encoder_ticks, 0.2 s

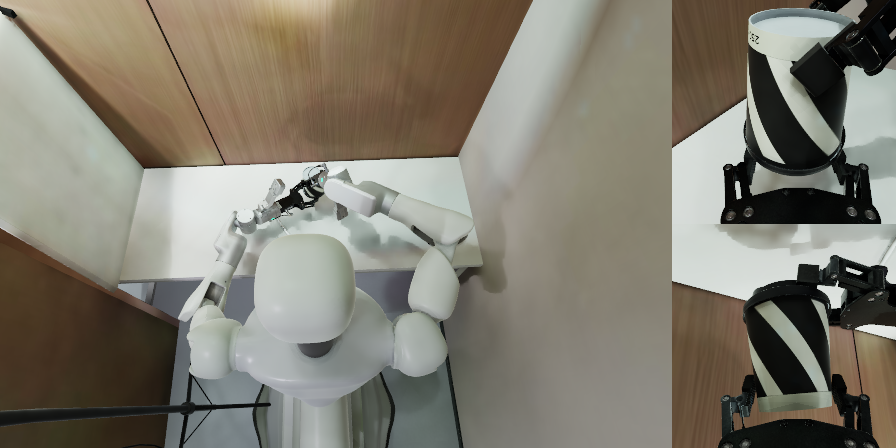R joints 100 24 -101 -82 -57 -38 32, 588 27 217, 58 38 -72, -54 84 0, 70. L joints -32 25 34 -73 -34 7 -40, 584 46 122, 53 -84 -13, -84 -54 4, 69. Camera -113 -45 1230, 45 0 -89, -1 -100 0
3188,2323,893,1117,1402,1615,2415,70,1685,2337,2434,1217,1665,2124,1597,69

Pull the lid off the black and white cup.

3193,2314,893,1133,1412,1603,2420,65,1674,2337,2440,1235,1676,2102,1586,29
